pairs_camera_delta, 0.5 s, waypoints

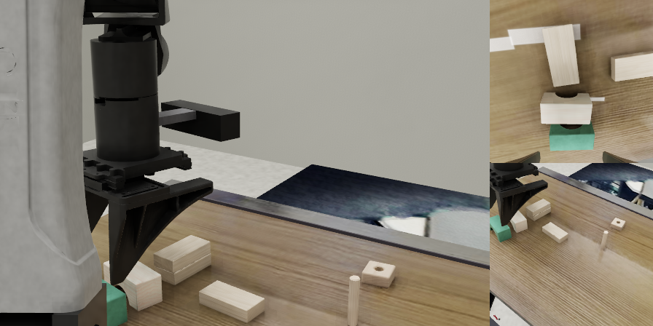R -137 86 618, 0 96 27, 70 19 -69, 74. Camera 337, 0 -95 -32

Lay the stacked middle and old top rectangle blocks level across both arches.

position x=+45 y=-42 z=+44 rotation rx=+3.2 ry=-5.1 rz=-1.5 grip=-15
